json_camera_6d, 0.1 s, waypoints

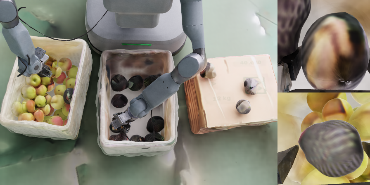R -524 -121 1917, -7 5 100, 87 49 3, 98. L -122 189 1939, -42 40 81, -53 -84 14, 75. Camera 1924, 2 -34 -94
{"right": {"position": [-0.524, -0.121, 1.917], "rotation": [0.483, -0.872, 0.080, 0.873, 0.487, 0.034], "gripper": 0.098}, "left": {"position": [-0.122, 0.189, 1.939], "rotation": [-0.739, 0.369, -0.564, -0.527, -0.838, 0.142], "gripper": 0.075}}

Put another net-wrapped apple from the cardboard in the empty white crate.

{"right": {"position": [-0.524, -0.121, 1.917], "rotation": [0.482, -0.873, 0.080, 0.874, 0.485, 0.034], "gripper": 0.098}, "left": {"position": [-0.121, 0.189, 1.939], "rotation": [-0.735, 0.377, -0.563, -0.535, -0.833, 0.141], "gripper": 0.039}}
